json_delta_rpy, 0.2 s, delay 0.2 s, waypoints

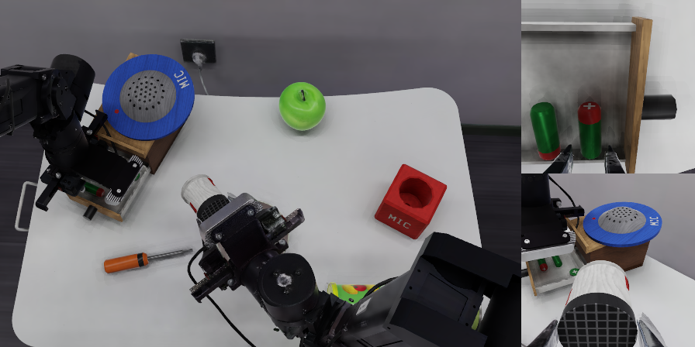R 290 42 147, 79 56 -26, 60 -80 10, 48. L 390 262 39, -4 2 -100, -91 41 4, 19. Camera 7 0 865, 43 -2 -90, 0 -100 2

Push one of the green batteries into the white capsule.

{"right": {"position": {"x": -0.4, "y": -0.1, "z": -0.4}, "rotation": {"roll": 0.2, "pitch": 0.1, "yaw": 0.0}, "grip": 0.43}, "left": {"position": {"x": -0.5, "y": 0.8, "z": -11.4}, "rotation": {"roll": 0.1, "pitch": 0.2, "yaw": 0.6}, "grip": 0.21}}
